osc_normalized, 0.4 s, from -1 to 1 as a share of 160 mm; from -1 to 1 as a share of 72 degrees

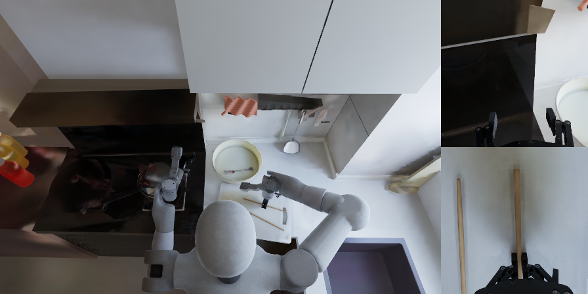R 385 -194 23, 0 1 -100, 95 -30 0, 5. L 565 220 246, 95 -14 -28, -14 -99 -1, 71. Camera -120 1 1307, 56 3 -82, 3 -100 -2

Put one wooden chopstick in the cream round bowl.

[0.137, 0.086, 0.434, -0.004, -0.002, 0.010, 1.00, 0.000, 0.000, 0.000, 0.000, 0.000, 0.000, -1.00]
